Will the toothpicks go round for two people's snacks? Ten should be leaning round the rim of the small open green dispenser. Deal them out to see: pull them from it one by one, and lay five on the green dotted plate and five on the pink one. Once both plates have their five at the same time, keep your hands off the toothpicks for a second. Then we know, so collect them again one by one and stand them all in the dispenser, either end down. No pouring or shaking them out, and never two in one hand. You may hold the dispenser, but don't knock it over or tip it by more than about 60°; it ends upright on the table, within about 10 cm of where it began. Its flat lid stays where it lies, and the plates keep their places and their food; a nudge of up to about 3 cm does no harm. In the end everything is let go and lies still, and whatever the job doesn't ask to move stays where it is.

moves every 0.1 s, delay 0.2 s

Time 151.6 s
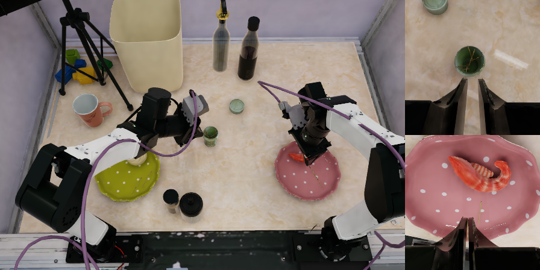C562 R572722347494599511589500546001 L493714362571558539549499413011

R433443526526479519500 L427508459473468537500
R426443530529477523500 L429507460472468533500
R420442535532475526500 L432506460471469531500
R417444536533473530500 L436507465472471526500
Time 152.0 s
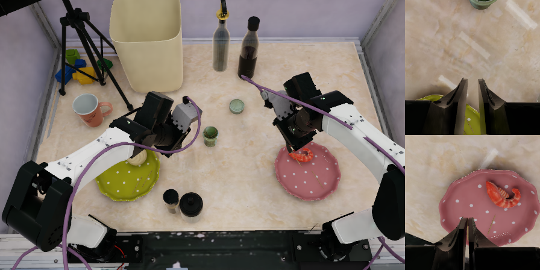C562 R555710352477594526579502562001 L476718351538586535569499428011

R414445536534472532500 L440511469473473523500
R415446534533471534500 L445516474475476520500
R416448530532471534500 L453517476477479517500
R420456525529471533500 L466512485484484512500
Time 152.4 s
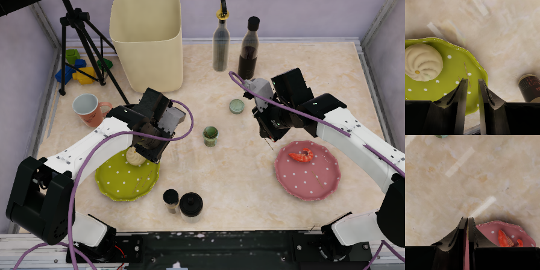C562 R534702361448576539563503577001 L461721343513598518584499446011

R423462523526472532500 L476508492490488509500
R430473520522474530500 L486509497496492506500
R437477518521476528500 L491513500498495505500
R446483513518480525500 L492516497498496505500
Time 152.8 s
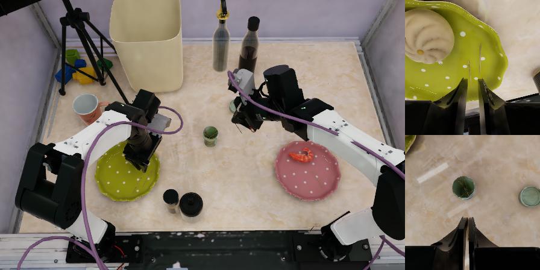C562 R515698368423553536545504589001 L454726341505600507590498456011

R453487510515482522500 L491518493497496505500
R464490505511486516500 L490513491497496505500
R473493502508490511500 L491506492497496505500
R481488499507493508500 L491502495498497505500
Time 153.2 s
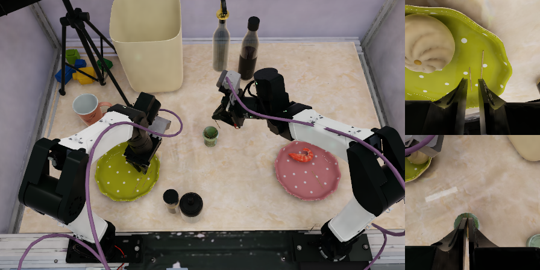C562 R503703372411537528532504595001 L454730340504600505590498456011

R485483497506494507500 L492501495498497505500
R488482496506495506500 L492501494497497505500
R489483496506495505500 L492501494497497505500
R490484496505496504500 L491501494497497505500
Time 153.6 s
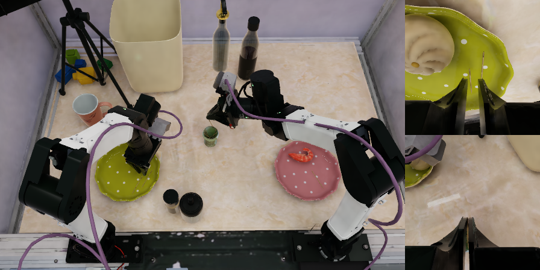C562 R501704373409533526529504596001 L454730341505600506590498456011

R490485496505496504500 L492500495498497504500
R491487496504496503500 L494500496498497503500
R494488498504498502500 L496500495498498502500
R497491500503499502500 L498500496
